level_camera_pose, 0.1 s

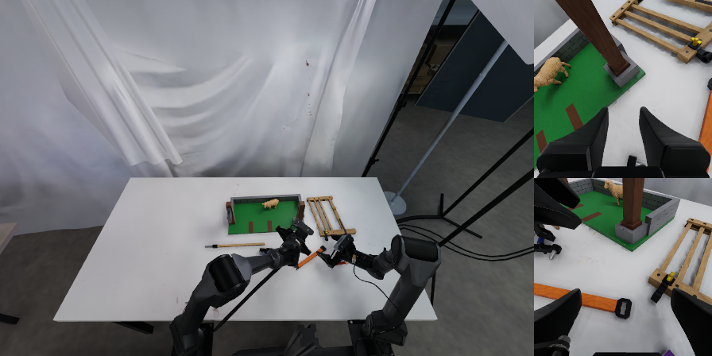R 254 921 428, -61 51 61, 70 -1 71, 100. L 110 878 455, 16 72 68, 78 33 -53, 35. Camera 967, 0 75 66, 100 1 0
R563730357439551561570499571100 L528720364516572568578533447035

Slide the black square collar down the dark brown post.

L525721357524576560564534431035
